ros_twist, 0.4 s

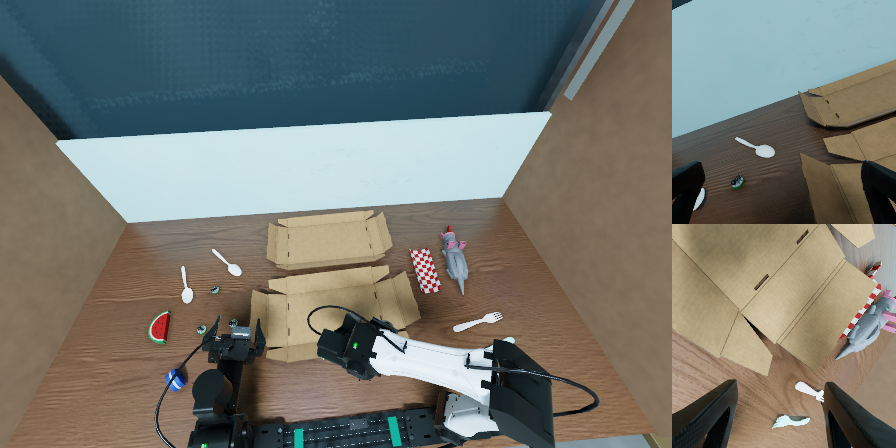R 197 -120 134, 55 -41 -73, 60 -41 68, 48. L 238 247 181, 100 -1 -9, -4 -94 -35, 92. Camera -45 9 872, 65 -4 -76, -8 -100 -2

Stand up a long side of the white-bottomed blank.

right_twist: {linear: {x: -0.027, y: 0.085, z: -0.038}, angular: {x: -0.01, y: 0.00, z: 0.74}}
right_gripper: {position: 0.047}
left_twist: {linear: {x: 0.000, y: 0.000, z: 0.000}, angular: {x: 0.00, y: 0.00, z: 0.00}}
left_gripper: {position: 0.092}
